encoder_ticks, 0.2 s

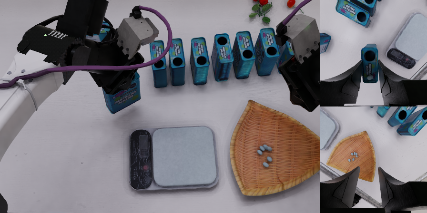R joints 9 86 82 -60 -16 -32, 318 -223 197, 35 33 -88, 70 -71 2, 43. L joints -20 98 83 -47 20 30, 359 134 162, 31 -47 -82, -82 -58 2, 35. Camera 1 13 855, 39 5 -92, 4 -100 -4
2149,3032,2977,1362,1870,1689,43,1817,3160,2998,1513,2276,2384,35

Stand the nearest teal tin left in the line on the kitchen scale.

2154,3022,2972,1319,1856,1661,43,1660,3056,2919,1605,1999,2025,24
